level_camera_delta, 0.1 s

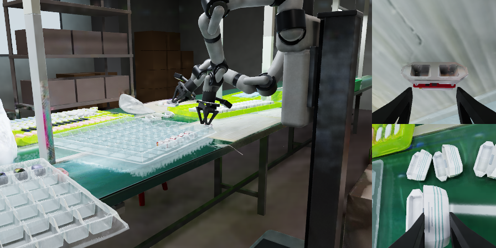R -55 216 1600, -71 70 12, 50 38 78, 24. L 78 279 1376, -15 99 -5, 38 1 -93, 47. Camera 304, 0 20 98, 100 1 0

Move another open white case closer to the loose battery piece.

R537512476500484499476 L505497500500500500529
